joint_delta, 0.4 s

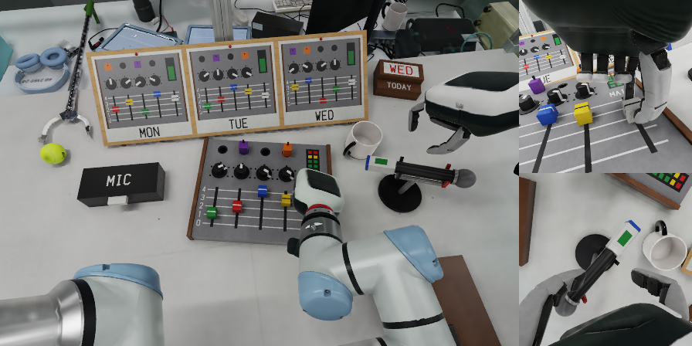R joints 47 -66 147 -271 -75 -113, 447 -388 283, 0 0 -100, 97 26 0, 50, tips 29 99 208, 31 162 208, 11 102 144, -14 105 142, -31 108 141. L joints -4 -174 -59 66 39 93, 396 -184 59, 0 0 -100, 98 -19 0, 30, tips -29 98 211, -32 142 212, -14 98 148, 10 103 143, 26 109 141. Camera 157 -4 779, 46 -5 -89, -12 -99 0

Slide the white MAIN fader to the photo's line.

R500500500500500500507t500500500i500499500 L500500494507500500523t499496502i498509502l500500500
